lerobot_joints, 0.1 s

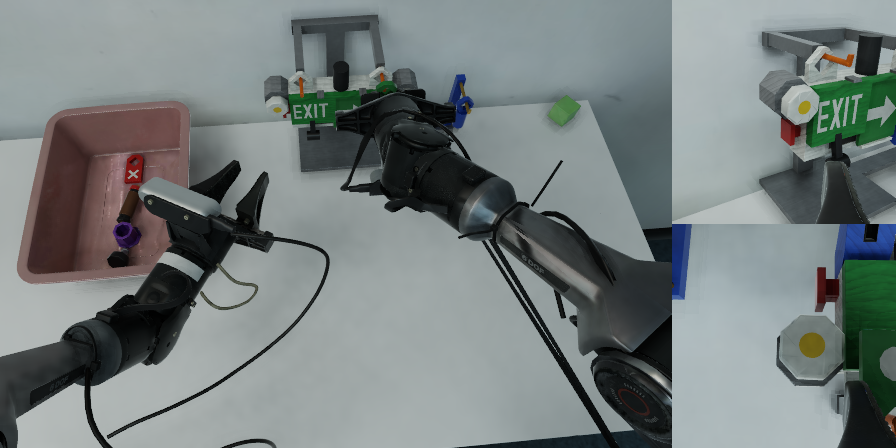R joints 31 114 -88 -62 32 -105, 522 -119 203, 84 -6 -53, 3 100 -5, 27. L joints -23 109 -43 9 -61 -5, 433 74 187, 85 -53 -3, -53 -85 -1, 36. Camera 95 1 703, 45 -5 -89, -12 -99 0
{"right_j1.pos": 30.9, "right_j2.pos": 113.6, "right_j3.pos": -88.5, "right_j4.pos": -62.2, "right_j5.pos": 32.3, "right_j6.pos": -104.9, "right_grip.pos": 27, "left_j1.pos": -23.1, "left_j2.pos": 108.7, "left_j3.pos": -43.0, "left_j4.pos": 8.8, "left_j5.pos": -60.8, "left_j6.pos": -5.3, "left_grip.pos": 36}

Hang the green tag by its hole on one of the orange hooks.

{"right_j1.pos": 30.6, "right_j2.pos": 114.2, "right_j3.pos": -89.4, "right_j4.pos": -62.0, "right_j5.pos": 31.9, "right_j6.pos": -105.4, "right_grip.pos": 16, "left_j1.pos": -23.1, "left_j2.pos": 108.7, "left_j3.pos": -43.0, "left_j4.pos": 8.8, "left_j5.pos": -60.8, "left_j6.pos": -5.3, "left_grip.pos": 36}
